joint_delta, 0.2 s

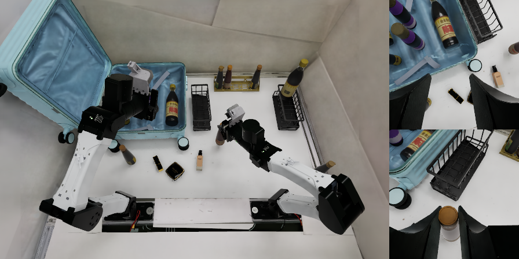R joints 36 68 36 16 2 1, 315 -87 181, 80 54 -27, 56 -83 0, 23. L joints -22 71 94 -57 0 0, 298 188 345, 76 -30 -57, -37 -93 0, 55. Camera -151 26 953, 50 0 -87, -1 -100 -1

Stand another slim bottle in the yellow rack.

R501490514491501500477 L500500500500500500501
